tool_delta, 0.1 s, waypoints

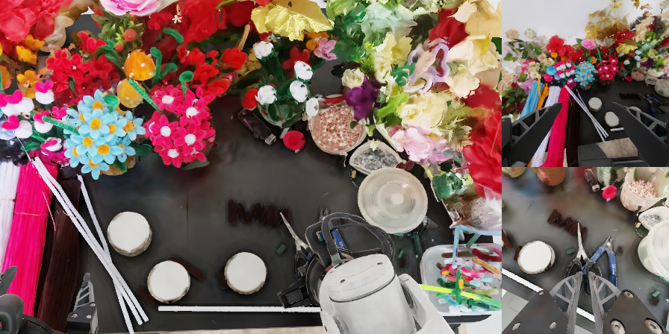R 92 1014 184, -17 92 37, 91 0 42, 12. L -232 816 132, 9 62 78, 99 0 -11, 81. Camera 1057, 0 95 31, 100 0 0

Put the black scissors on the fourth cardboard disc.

R518420510512501475488 L500500500500500500501
